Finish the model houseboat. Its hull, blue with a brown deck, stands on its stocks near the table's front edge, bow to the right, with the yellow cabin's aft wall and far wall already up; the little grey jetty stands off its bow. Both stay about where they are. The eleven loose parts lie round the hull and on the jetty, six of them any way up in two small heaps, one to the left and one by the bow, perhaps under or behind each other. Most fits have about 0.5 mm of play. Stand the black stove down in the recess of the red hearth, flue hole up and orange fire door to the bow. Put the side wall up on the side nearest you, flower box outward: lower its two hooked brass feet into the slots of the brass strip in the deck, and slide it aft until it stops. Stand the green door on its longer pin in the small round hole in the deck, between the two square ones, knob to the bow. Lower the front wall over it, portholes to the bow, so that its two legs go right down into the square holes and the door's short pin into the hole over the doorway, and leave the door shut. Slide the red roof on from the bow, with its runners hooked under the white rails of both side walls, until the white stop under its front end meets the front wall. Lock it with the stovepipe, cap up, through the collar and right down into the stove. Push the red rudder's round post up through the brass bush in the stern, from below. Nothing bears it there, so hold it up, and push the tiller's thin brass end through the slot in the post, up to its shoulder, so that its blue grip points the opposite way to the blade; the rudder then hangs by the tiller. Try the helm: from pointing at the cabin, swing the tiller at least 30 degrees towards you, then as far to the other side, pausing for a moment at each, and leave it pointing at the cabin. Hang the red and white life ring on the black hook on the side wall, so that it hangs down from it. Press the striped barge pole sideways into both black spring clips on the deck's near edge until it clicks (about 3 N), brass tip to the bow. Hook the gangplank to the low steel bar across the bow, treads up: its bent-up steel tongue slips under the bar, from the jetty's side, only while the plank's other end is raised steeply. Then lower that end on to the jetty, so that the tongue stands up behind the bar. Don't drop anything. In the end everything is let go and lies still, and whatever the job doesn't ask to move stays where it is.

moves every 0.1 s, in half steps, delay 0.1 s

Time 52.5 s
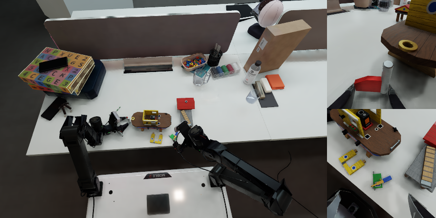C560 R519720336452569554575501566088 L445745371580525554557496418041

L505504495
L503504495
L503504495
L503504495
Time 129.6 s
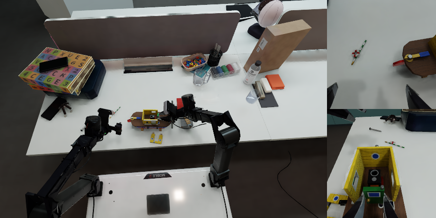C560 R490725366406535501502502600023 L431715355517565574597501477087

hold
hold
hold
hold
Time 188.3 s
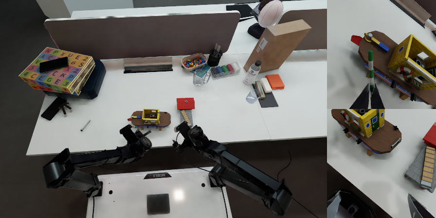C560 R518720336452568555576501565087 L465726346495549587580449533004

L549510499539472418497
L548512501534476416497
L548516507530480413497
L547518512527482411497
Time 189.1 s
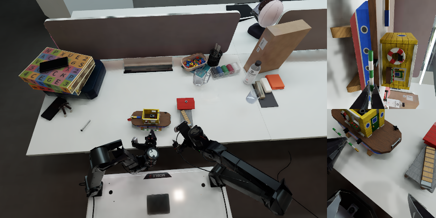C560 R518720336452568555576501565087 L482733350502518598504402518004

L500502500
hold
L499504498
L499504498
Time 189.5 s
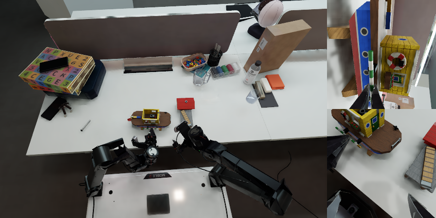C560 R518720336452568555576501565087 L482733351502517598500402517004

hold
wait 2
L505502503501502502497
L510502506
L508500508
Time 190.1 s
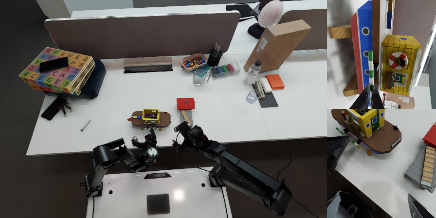C560 R518720336452568555576501565087 L482733351502517598501402517004

L503500512
L498500509
L499500504
hold
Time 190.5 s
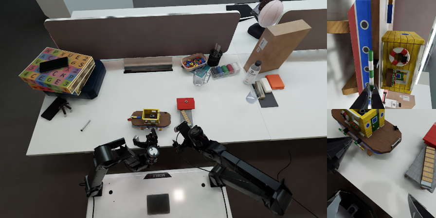C560 R518720336452568555576501565087 L484733352504517598501402517004

hold
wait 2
L496498501
L494496502501498498497
L497496503
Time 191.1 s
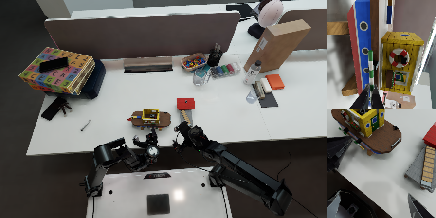C560 R518720336452568555576501565087 L484733352503517598501402517004

L499498504500500500497
hold
hold
hold
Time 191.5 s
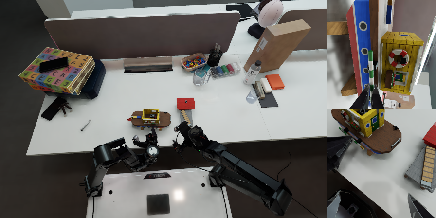C560 R518720336452568555576501565088 L484733352504517598501401517004

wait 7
L497498505
L496500509
L495500512
L496500514
L496500514
L496498514
L494498514
L494500514
L494500514
L494498514
L494498514
L494498514
L492498508
L493498504
L495498504501496496497
L494498502500496494497
L493498504501496496497
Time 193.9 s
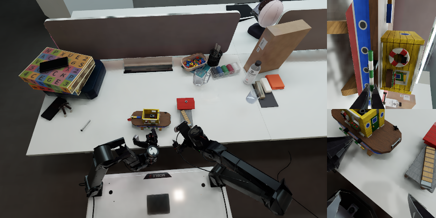C560 R518720336452568555576501565088 L484733352504518598502402517004

L494500508502498499497
L496500507
L495498505
L493498506
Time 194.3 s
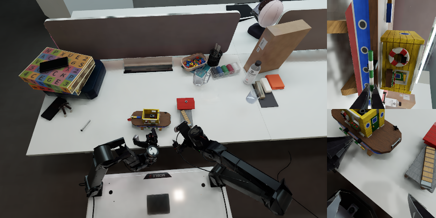C560 R518720336452568555576501565088 L484733352505517598502402517004

L493500506
L493500506
L494498508
L493500506
L493500506
L493500512
L494500516
L492500517
L492498515
L492498515501494498497
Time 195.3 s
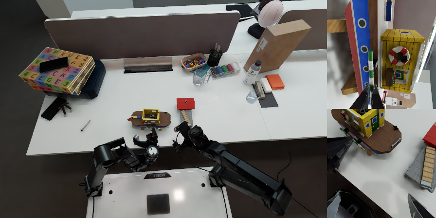C560 R518720336452568555576501565088 L484733352506518598502402517004

L490500515501494498497
L490500515501494498497
L490498515501494498497
L490498515501494498497
L490500515501494498497
L491498513501494498497
L492498508501494496497
L493498506501496496497
L495496504
L494496502
L496496499
L496496499
L496496501
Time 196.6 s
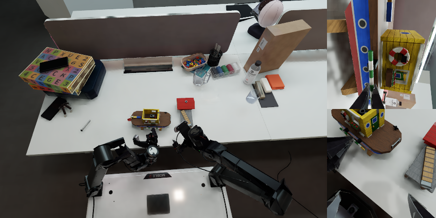C560 R518720336452568555576501565088 L484733352505518598502402518004

L496496501
L498496501
L498496501
L498496501
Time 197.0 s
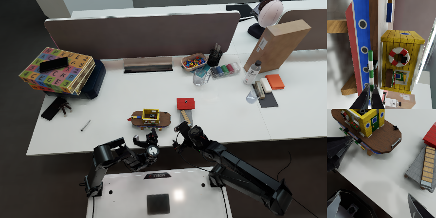C560 R518720336452568555576501565088 L484733352505518598501402518004

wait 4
L498496499
L499494498
L499494498
L499496498
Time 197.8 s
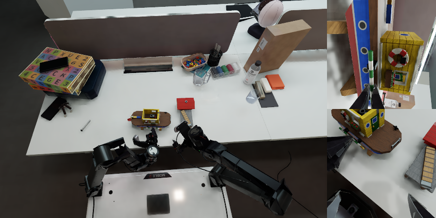C560 R518720336452568555576501565088 L484733352504518598501402518004

L499496498
L499496498
L499496498
L499496498
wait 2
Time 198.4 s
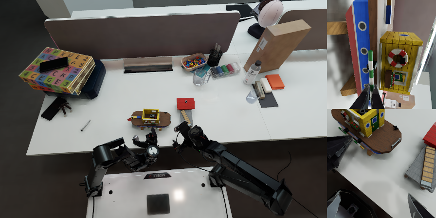C560 R518720336452568555576501565088 L484733352504518598501402518004

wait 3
L503500503
L504500505
L502500508
L503500510
L503502512
L504502513
L503502512
L503502512
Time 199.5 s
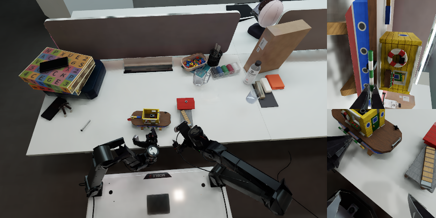C560 R518720336452568555576501565088 L484733352503517598501402517004

L503502512
L503502512
L503502512
L503502512
L503502512
L503502512
L503502512
L503502512
L503502512
L503502512
L503504512
L503504510500502500497
L503506510
L503506510
L503506510
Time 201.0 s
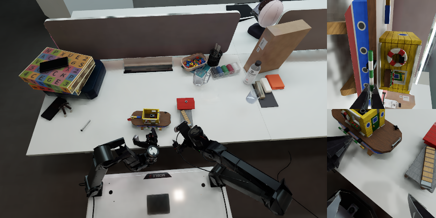C560 R518720336452568555576501565088 L484733352503517599502401517004

L501506510
L501506510
L501506510
L501506510
L501506510
L501506510
L501506510
L501506510
L501506510
L501508510
L501508510
L501510510
L501510510
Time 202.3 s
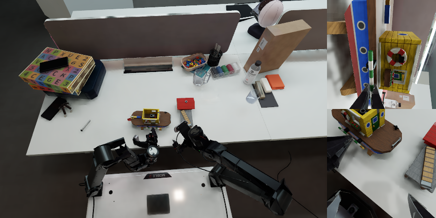C560 R518720336452568555576501565088 L484733352504517599502401517004

L501510510
L501510510
L501510510
L501510510
L501510510
L501510510
L501510510
L501510510
L501510510
L501510510
L499508504
L498506499
L496506495
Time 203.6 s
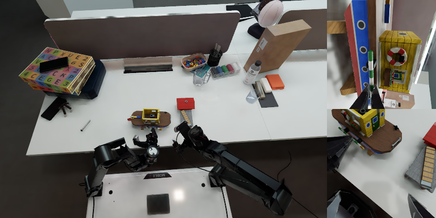C560 R518720336452568555576501565088 L484733352504516599501401516004

L498506494499500502497
L500506492492502502497
L502508491484502502497
L502514493476504505497
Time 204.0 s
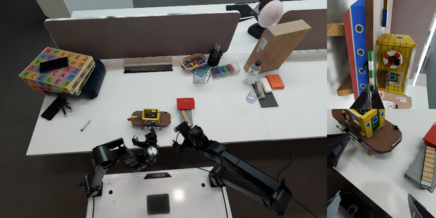C560 R518720336452568555576501565088 L483731352502517599498401517004

L503522495471506508497
L503526495467508507497
L503526495467508507497
L502528493475506507497
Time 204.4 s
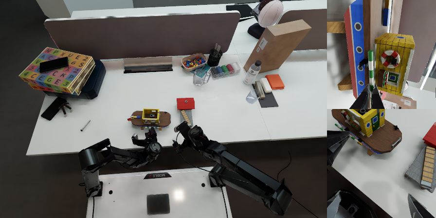C560 R518720336452568555576501565088 L483730352503530595498405530004

L502526491483506507497
L500524492490506507497
L502518493493506506497
L503518495493504506497
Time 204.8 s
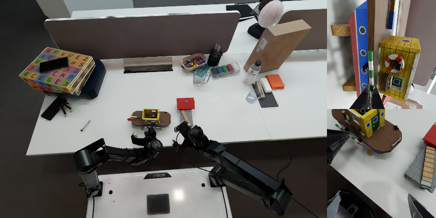C560 R518720336452568555576501565088 L482731352502536593498407536004

L503518495493504506497
L503516495495504505497
L501512496
L501508498
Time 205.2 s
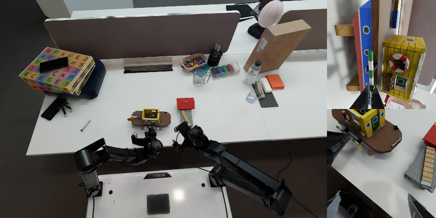C560 R518720336452568555576501565088 L482732352503538593500407538004

hold
hold
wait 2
L503500503
L504500505502500501497
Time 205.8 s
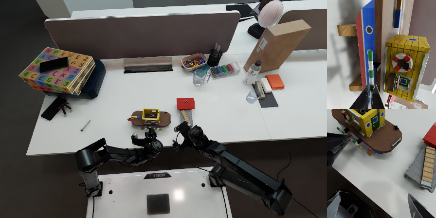C560 R518720336452568555576501565088 L483733352503538592502408538004

L504500507
L503500510
L500498508
L499498504
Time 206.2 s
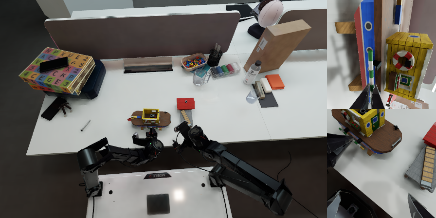C560 R518720336452568555576501565088 L484734352503537593503407537004

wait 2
L499498502
hold
L496496501499496498497
L494494500
L492498502500496500497
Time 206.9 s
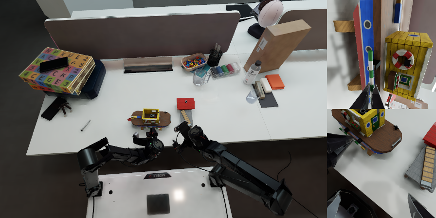C560 R518720336452568555576501565088 L484733352503538593502407537004

L493498506
L495500504
L497500503
hold
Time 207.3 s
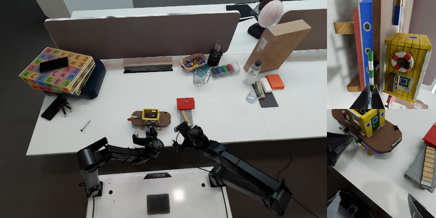C560 R518720336452568555576501565088 L484733353503538593502407538004

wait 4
L497500505
L498500507
L496500509
L496502507
L499502504
hold
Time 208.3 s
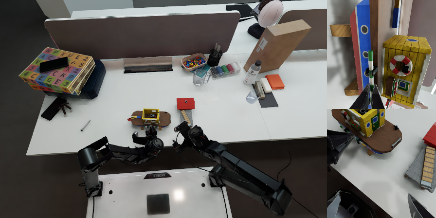C560 R518720336452568555576501565088 L483733354502537593502407537004

hold
hold
L501502502498502501514
L501502502498502501507
hold
